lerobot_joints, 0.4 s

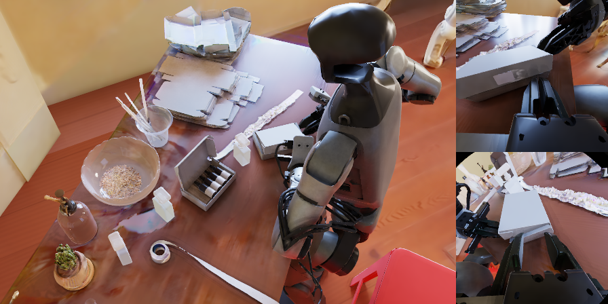R joints 25 -32 2 -8 33 2 50, 131 -144 25, 56 71 -42, 54 -71 -46, 33. L joints -19 40 -76 -19 -18 7 12, 113 -72 21, 34 -85 -41, -93 -37 0, 3. Camera -60 646 1005, 28 -51 -81, -88 -48 0
{"right_j1.pos": 24.9, "right_j2.pos": -31.6, "right_j3.pos": 2.3, "right_j4.pos": -7.8, "right_j5.pos": 32.5, "right_j6.pos": 1.9, "right_j7.pos": 50.2, "right_grip.pos": 41, "left_j1.pos": -19.0, "left_j2.pos": 40.3, "left_j3.pos": -76.3, "left_j4.pos": -18.7, "left_j5.pos": -18.1, "left_j6.pos": 6.8, "left_j7.pos": 11.6, "left_grip.pos": 4}

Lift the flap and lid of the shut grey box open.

{"right_j1.pos": 24.7, "right_j2.pos": -31.9, "right_j3.pos": 2.7, "right_j4.pos": -6.9, "right_j5.pos": 32.2, "right_j6.pos": 3.2, "right_j7.pos": 49.8, "right_grip.pos": 40, "left_j1.pos": -23.2, "left_j2.pos": 39.7, "left_j3.pos": -73.6, "left_j4.pos": -28.9, "left_j5.pos": -23.5, "left_j6.pos": 18.8, "left_j7.pos": 14.0, "left_grip.pos": 4}
